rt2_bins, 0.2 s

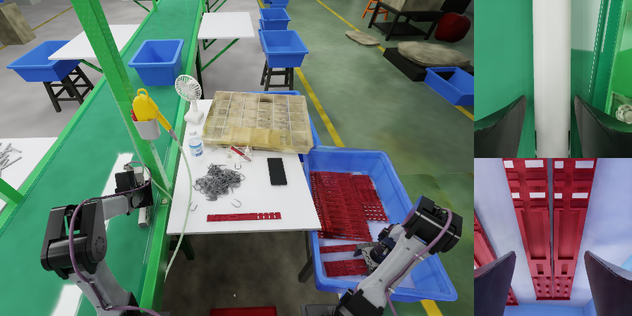R 205 -519 -171, 0 -8 -100, -100 -3 0, 73. L 433 384 14, 69 12 -71, 17 -99 -1, 50. Camera -94 0 816, 69 -1 -73, -3 -100 -1

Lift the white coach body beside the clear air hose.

0 130 127 128 128 126 127 42 129 128 127 128 127 128 110
